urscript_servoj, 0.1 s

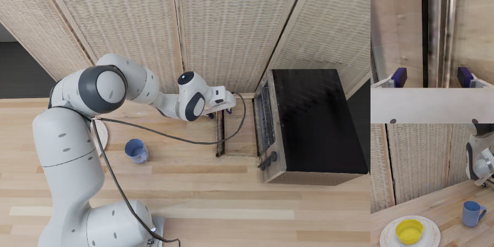R joints 16 51 -41 -121 14 169 19, 509 -327 40, -1 -48 -88, 0 88 -48, 79. Camera 0 -249 927, 46 8 -89, 4 -100 -7
servoj([0.2822, 0.8950, -0.7207, -2.1113, 0.2450, 2.9550, 0.3233])
rq_move(3)

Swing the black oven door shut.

servoj([0.2432, 0.9130, -0.6823, -2.0899, 0.2578, 2.9678, 0.3243])
rq_move(1)
